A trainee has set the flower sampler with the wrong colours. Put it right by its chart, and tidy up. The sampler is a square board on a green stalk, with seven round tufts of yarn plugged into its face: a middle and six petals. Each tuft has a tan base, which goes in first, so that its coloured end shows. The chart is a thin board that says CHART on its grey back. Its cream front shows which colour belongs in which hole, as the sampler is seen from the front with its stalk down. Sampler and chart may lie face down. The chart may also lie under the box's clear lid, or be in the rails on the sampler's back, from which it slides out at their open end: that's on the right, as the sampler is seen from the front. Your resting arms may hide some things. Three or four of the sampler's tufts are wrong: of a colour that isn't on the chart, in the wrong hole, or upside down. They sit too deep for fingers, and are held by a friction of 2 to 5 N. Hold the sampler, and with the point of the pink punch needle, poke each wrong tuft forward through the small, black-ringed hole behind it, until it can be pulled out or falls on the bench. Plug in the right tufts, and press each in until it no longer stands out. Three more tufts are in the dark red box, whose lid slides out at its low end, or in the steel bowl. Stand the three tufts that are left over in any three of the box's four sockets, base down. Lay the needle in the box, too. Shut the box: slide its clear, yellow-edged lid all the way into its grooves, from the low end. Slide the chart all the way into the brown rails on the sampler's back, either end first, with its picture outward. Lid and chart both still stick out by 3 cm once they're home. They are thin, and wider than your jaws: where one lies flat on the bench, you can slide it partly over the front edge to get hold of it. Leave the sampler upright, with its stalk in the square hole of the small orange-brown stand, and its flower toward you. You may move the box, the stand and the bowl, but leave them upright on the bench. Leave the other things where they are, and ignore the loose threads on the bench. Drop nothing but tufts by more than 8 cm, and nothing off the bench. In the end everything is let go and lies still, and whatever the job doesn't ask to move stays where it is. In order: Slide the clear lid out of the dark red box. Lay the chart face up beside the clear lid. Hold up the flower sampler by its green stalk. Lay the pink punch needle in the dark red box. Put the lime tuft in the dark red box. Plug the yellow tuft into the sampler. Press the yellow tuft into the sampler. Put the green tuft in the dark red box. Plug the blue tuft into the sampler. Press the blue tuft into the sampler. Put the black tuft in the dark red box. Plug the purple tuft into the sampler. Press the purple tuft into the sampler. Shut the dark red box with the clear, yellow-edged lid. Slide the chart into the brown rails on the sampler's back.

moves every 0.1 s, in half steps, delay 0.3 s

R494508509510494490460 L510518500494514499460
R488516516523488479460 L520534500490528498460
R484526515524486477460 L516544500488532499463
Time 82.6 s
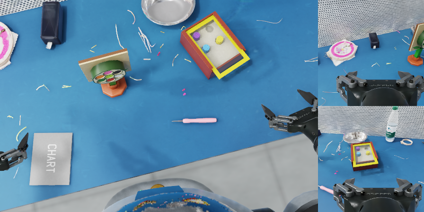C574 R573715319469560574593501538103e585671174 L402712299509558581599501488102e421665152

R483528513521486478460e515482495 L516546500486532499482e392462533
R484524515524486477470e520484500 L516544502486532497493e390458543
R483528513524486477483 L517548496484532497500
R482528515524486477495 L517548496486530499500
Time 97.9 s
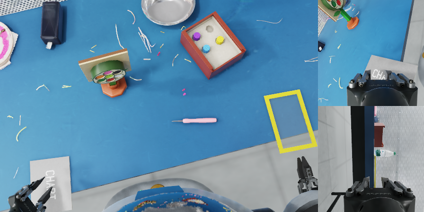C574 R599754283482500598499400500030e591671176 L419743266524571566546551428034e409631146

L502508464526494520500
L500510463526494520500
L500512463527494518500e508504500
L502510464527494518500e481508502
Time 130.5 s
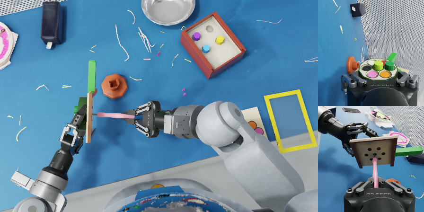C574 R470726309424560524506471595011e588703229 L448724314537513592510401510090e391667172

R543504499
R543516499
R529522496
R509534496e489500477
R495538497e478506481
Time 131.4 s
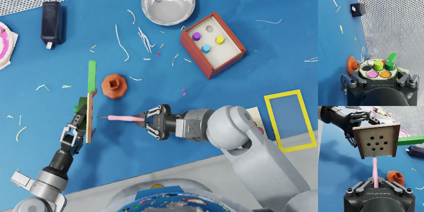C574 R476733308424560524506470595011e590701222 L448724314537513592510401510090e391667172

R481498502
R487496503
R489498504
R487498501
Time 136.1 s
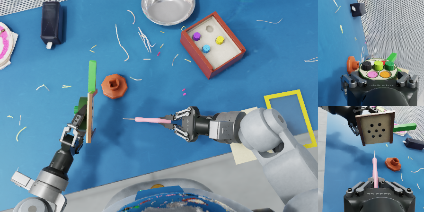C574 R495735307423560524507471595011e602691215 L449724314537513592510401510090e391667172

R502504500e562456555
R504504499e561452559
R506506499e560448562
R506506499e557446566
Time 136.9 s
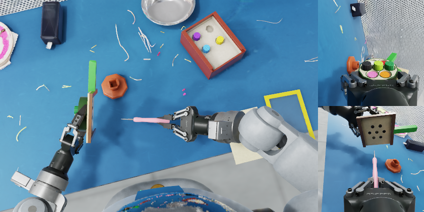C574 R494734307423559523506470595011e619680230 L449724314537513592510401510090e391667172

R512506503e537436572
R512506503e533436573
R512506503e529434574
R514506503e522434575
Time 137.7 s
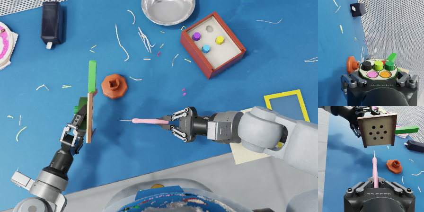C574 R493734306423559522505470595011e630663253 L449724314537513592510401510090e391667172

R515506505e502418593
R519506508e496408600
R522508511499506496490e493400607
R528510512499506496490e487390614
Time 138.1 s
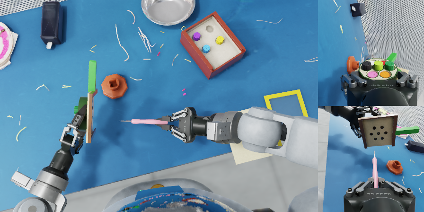C574 R493734306422559522504470595011e630657262 L449724314537513592510401510090e391667172

R531512515499508494490e479382620
R537514516499508494490e472374627
R543516520500510492490e465366631
R550518523500510490490e456358636
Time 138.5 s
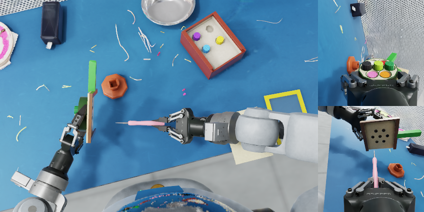C574 R490733305421558520503471596011e629652270 L449724314537513592510401510090e391667172

R556520527500512490490e447350640
R563524530501514488490e438344640
R570526536501514486490e447354621
R577528540502516484490e453364602
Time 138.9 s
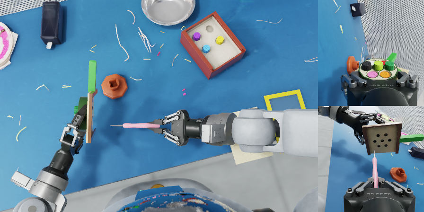C574 R487732303419556519502471596011e627647279 L449724314537513592510401510090e391667172

R582530545502516484490e463376582
R586530548502516482490e472390561
R583528549502518484490e480406543
R577524548503518484490
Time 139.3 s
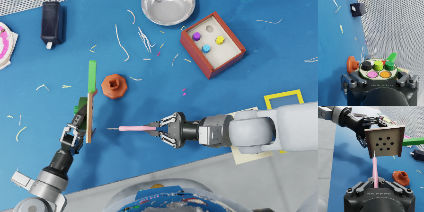C574 R485731301418555517501472596011e623641288 L449724314537513592510401510090e391667172

R568520544503516486490
R557514539502516492490e502458502
R553514536500516492490e501460504
R555516537500514490490
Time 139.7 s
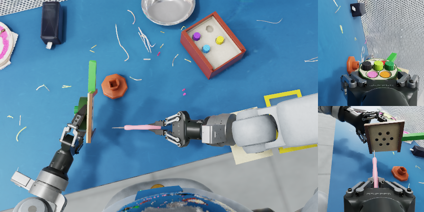C574 R488733302420558518501471596011e619634295 L449724314537513592510401510090e391667172

R555514539502514490490
R555516539502516492490
R542516524499512494490
R529514508499506494490
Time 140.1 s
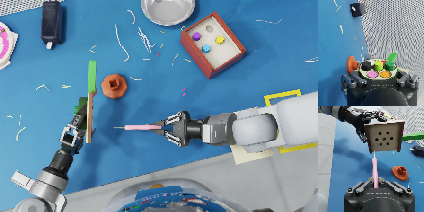C574 R489733303421558518501471596011e619632296 L449724314537513592510401510090e391667172

R518508504
R510504502
R506502501
hold
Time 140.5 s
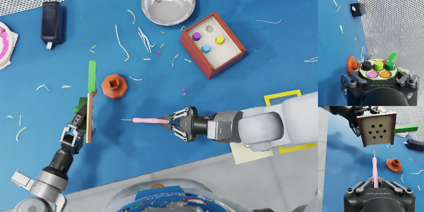C574 R494734307423560523505471595011e620629295 L449724314537513592510401510090e391667172

hold
hold
hold
R520496523496512501490 L500500500511504533490
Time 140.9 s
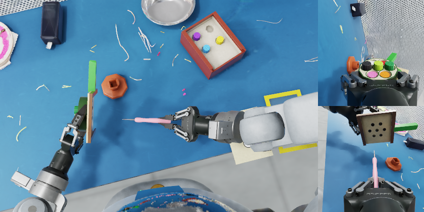C574 R495735307424561523506471595011e620628294 L449724314537513592510401510090e390667172

R539492546491522502490 L500500500525508565490
R542492550494522501490 L504498499525508561490
R543492555494524501490 L504500499523508561490
R545492555491526502490 L502498500526510567490
R544492553494524501490 L502494502525510561490e498498500
R543492555494524501490 L502496502525508561490e505502495
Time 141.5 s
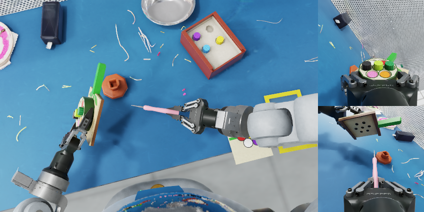C574 R502733315427561531520476595011e624626289 L448724314536513592550414493090e389666173

R545492557494524501490 L498498502528508568490
R544492553494522501490 L500498500523508561490
R544492553494524501490 L500498500523508561490
R547490557494526501490 L500496500526510567490
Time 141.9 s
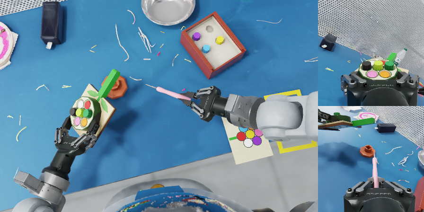C574 R511732325433563540537482591011e628625283 L449724314536513592584452474090e388666174

R544490553494522501490 L498496502524508559490e520506486
R542492552494522501490 L527506508510512531490e514520501
R543492555494524501490 L552520514497518512490
R545490555494524501490 L566516517495522505490
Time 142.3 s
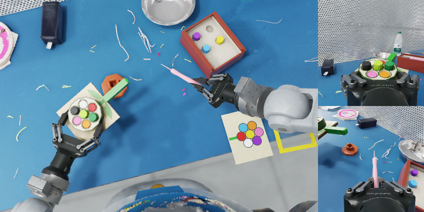C574 R520730336440565547553488584011e631624278 L449724314537514592593502463090e387666174

R537494545496518501490 L562522516493520505490
R527496535498514500490 L566524515492522507490
R525498528496512499490 L562524514494522507490
R523498528496512499490 L562522516495520505490e508540539
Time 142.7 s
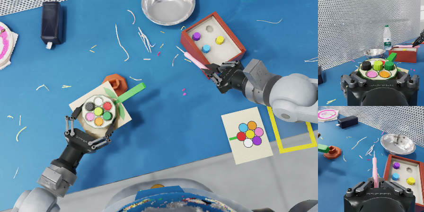C574 R528729345447567553566493575011e632623275 L459728316547518587587511451090e388671178

R524498530498512500490 L564526516492520507490e513542542
R523498528498512502490 L564522516493520505490
R519502525498510500490 L562522516493520505490
R516506520498506500490 L562528514493522505490
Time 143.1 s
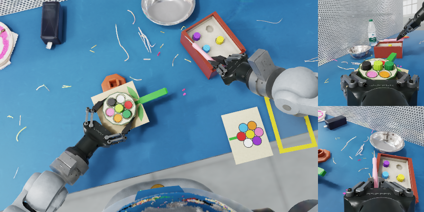C574 R533728351452568556573495568011e633623275 L473733319559525577577512437090e388678186

R511508515498504500490 L562526516493520503490
R511510515498506500490 L556530514490518500490
R508510512 L553532510489516495490
R508508510498504500490 L541530511491512496490
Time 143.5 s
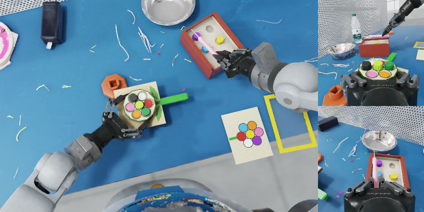C574 R536729355456569557577497563011e632623275 L487738322569531565566510426090e390686197

R507508508 L533526507492510498490
R503506505 L519516506496506499490
R507508506498504500490 L512516503497504497490e517512508
R508508510 L510520500
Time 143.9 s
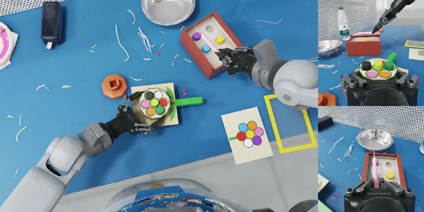C574 R538730357458570558579498561011e632623276 L497743323576534555557504418090e394693206

R508508510500504500490 L507520504498502500490
R507508508498504500490 L505516503
R503506503 L503508503498500498490
R505504507500502500490 L502508500
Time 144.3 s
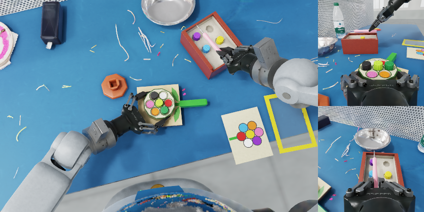C574 R539731359459570559581498559011e631623277 L500746324578534552555501416090e397695208

R507506508500504500490 L502510500
R508508508 L500510500
R506508510498504500490 L502510500
R507506508 L502508500
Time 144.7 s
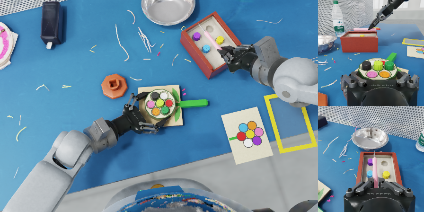C574 R540732360460570559582499557011e631623278 L500748324579534552555500416090e398696209

R501504504 L500506500
L498506498
L500506498
L500506498
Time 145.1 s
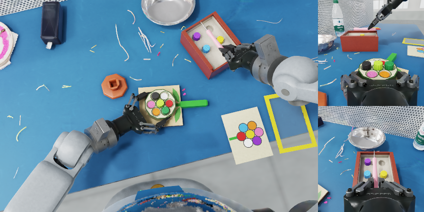C574 R542733361462571560584499555011e631623279 L501749324579533552555500416090e399697209

L498506498
L498506498
L498504500
L498504500
L498504498
L498504498
L498504500
L498504500
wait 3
R502520502
R502540502
R504550501
R504548499
R502528498
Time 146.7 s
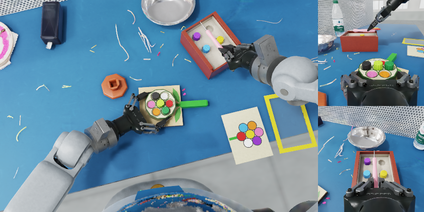C574 R541735362462570560584499555011e630624280 L501749324579533552555500416090e399697210

R503510497
R502500500500500500514
R502500500500500500511
R502500500500500500509
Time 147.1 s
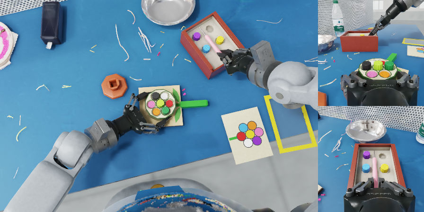C574 R542742362462571559584499555011e628627284 L501749324579533552555500416090e399697210

hold
R500470498
R498438498
R478414487500498500510
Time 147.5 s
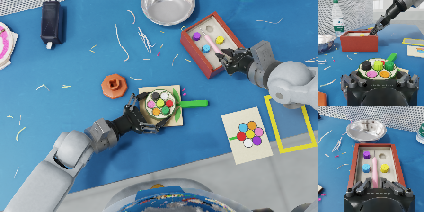C574 R542742362462571559584499555021e628626283 L501749324579533552555500416090e399697210

R462406475498494498510
R445436461497490497507
R438468458497490497500
R439490450493490496500
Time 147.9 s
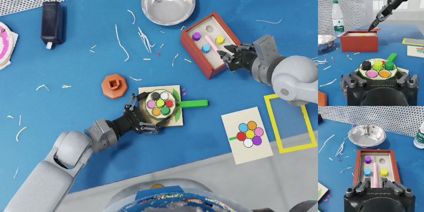C574 R541731359463573558583499556026e631623279 L501749324579533552555500416090e399697210

R439498452493488496500
R441508454495488495500
R441516450493490494500
R461512465495494497500
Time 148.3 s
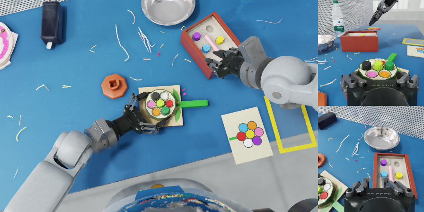C574 R530726351461576552579499561030e630621280 L501749324579533552555500416090e399697210

R462510467497492497500
R456516459495492495500
R442520448493488496500
R460512467495492497500
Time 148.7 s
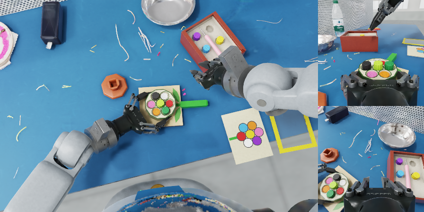C574 R521728343461579547576498565030e625621288 L501749324579533552555500416090e399697210

R464512467495494497500
R454516459495492497500
R447518451495490497500
R464512467497492497500
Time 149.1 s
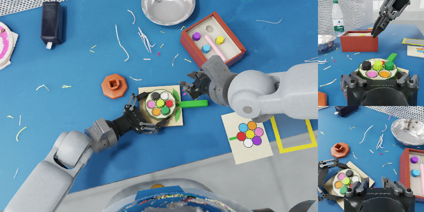C574 R513731336462582542572499569030e619623296 L501749324579533552555500416090e399697210

R469508473497494497500
R473510476497496497500
R471508475497494497500
R478508479
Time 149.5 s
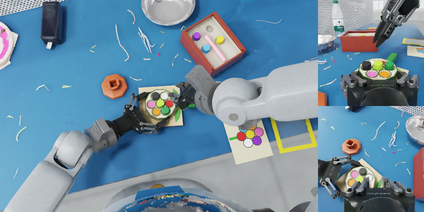C574 R505734329462584538569499573030e612625303 L501749324579533552555500416090e399697210

R483506486498496500500
R487506487
R490504492498498498500
R490504490
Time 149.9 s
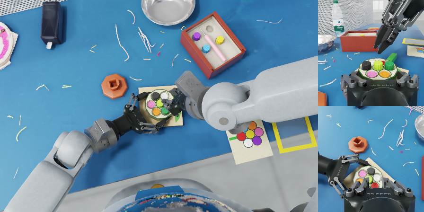C574 R500736325462586535567499575030e607626307 L501749324579533552555500416090e399697210

R490502492
R490504492498498500500
R490502492
R493502494
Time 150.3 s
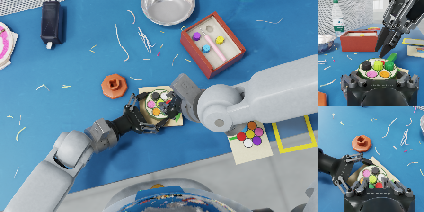C574 R498737323463586534566499575030e605627309 L501749324579533552555500416090e399697210

R497502497
hold
hold
hold
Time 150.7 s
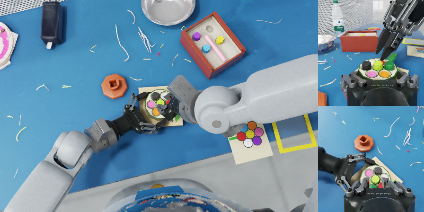C574 R497737322462587533565500576030e604628310 L501749324579533552555500416090e399697210

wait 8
R502512502
R503526505
R503534503
R502536498
R500522498
R501508496
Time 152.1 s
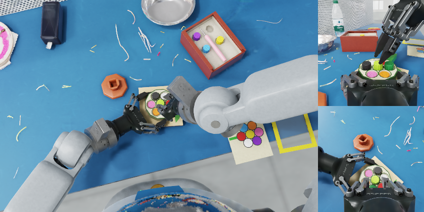C574 R497740323462587533565500576030e603629311 L501749324579533552555500416090e399697210

R500500500500498500470
R500500498500498500470
R500500500500500500480
R500500500500500500480
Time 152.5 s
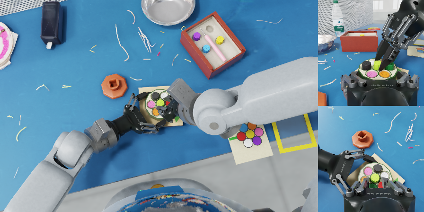C574 R497744322462587533565500576026e602631311 L501749324579533552555500416090e399697210

R502482500500500500480
R500466500
R506442510500504500490
R512426521500508500490
R521438544502516500490
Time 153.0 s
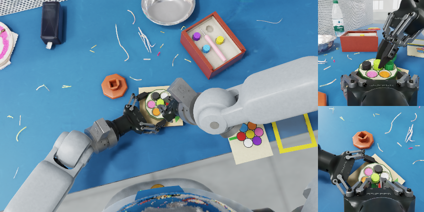C574 R497742322462587532565500576021e603630311 L501749324579533552555500416090e399697210

R529460556504522501490
R535472557502524500490
R536480561502526500490
R538486568502526500490
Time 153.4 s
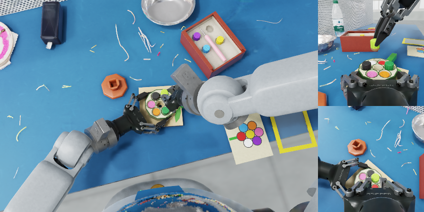C574 R501731327466587535571500570021e607624308 L501749324579533552555500416090e399697210

R538490562502524500490
R539490564502526500490
R539492564502526500490
R537492564502524500490
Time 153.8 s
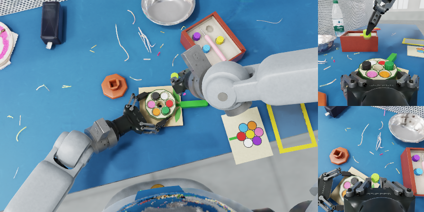C574 R508728339473587541583500556021e610622305 L501749324579533552555500416090e399697210

R538492562502526500490
R541492566502528500490
R538492562502524500490
R538494562502524500490
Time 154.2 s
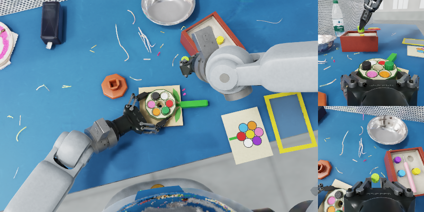C574 R516727350480587545591500540021e612622304 L501749324579533552555500416090e399697210

R540496562500528500490
R538496562500526500490
R534506559502524500490
R538516558502524500490
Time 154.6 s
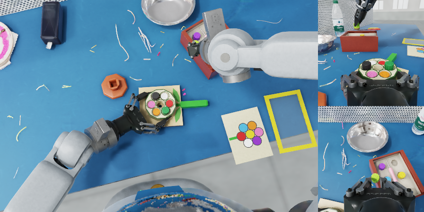C574 R524726362489587548597500523021e611622304 L501749324579533552555500416090e399697210

R535520553500522500490
R523512534500514498490
R514518521500510498490
R511528517500508500490
